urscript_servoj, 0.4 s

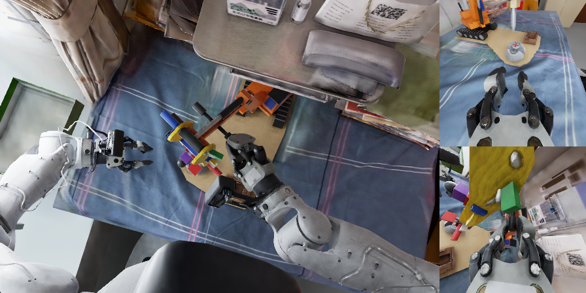R joints -11 -36 -12 -133 -76 20 27, 374 24 334, 62 76 -21, 60 -28 75, 18. L joints 75 -41 -48 -63 96 -43 59, 316 240 73, 26 -94 -24, -96 -27 0, 23. Camera 218 8 1192, 16 4 -99, 27 -96 0
servoj([-0.1951, -0.6254, -0.2124, -2.3271, -1.3328, 0.3450, 0.4695]) # right
rq_move(218) # right
servoj([1.3154, -0.7180, -0.8366, -1.0943, 1.6718, -0.7579, 1.0265]) # left
rq_move(207) # left

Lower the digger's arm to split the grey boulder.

servoj([-0.1903, -0.6326, -0.2145, -2.3230, -1.4005, 0.3701, 0.4893]) # right
rq_move(255) # right
rq_move(208) # left
